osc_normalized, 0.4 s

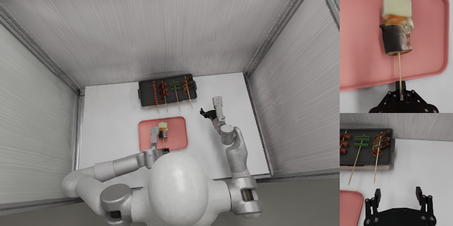R 452 -218 162, 77 13 -63, 16 -99 -1, 71. L 261 56 49, 30 -23 -92, 1 -97 25, 3. Camera 48 27 1289, 33 -2 -94, -8 -100 -1

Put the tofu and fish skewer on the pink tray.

[0.000, 0.000, 0.000, 0.000, 0.000, 0.000, -1.00, 0.004, 0.012, -0.097, 0.003, 0.010, 0.000, 0.54]
